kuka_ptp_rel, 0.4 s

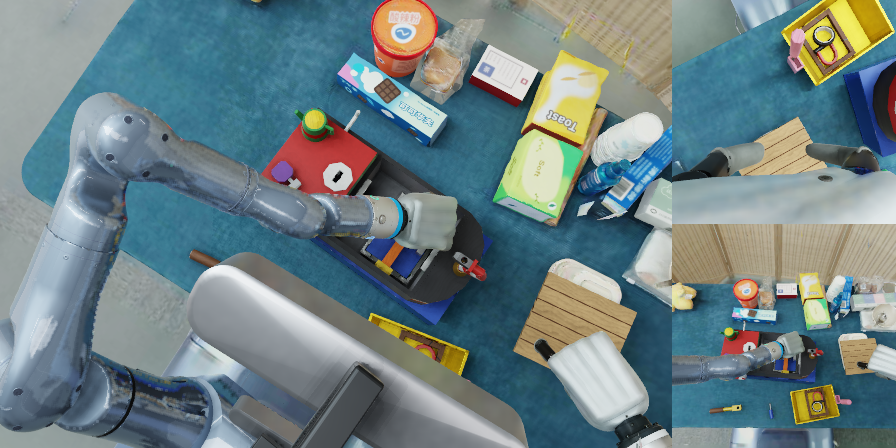R joints 56 -38 -21 -85 -122 73 22, 343 -277 240, -16 6 -99, 36 93 0, 37, tips -15 99 120, -28 132 136, -31 81 85, -49 78 81, -63 79 64. L joints -94 -72 -12 -95 172 -17 -95, 399 5 142, -30 10 -95, 48 -84 -24, 18, tips 15 100 115, 35 120 133, 29 80 71, 47 78 67, 63 84 55. Camera 216 14 1083, 14 10 -99, 58 -82 0

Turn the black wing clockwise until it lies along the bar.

R: GRIP(42.1)
L: PTP_REL {A1 1.30, A2 -0.31, A3 -1.91, A4 -0.57, A5 -2.85, A6 -1.18, A7 4.34}
L: GRIP(0.0)
L: SET_thumb({thumb_x -0.9, thumb_y 1.0, thumb_z -2.4})
L: SET_index({index_x -0.1, index_y -1.2, index_z -0.4})
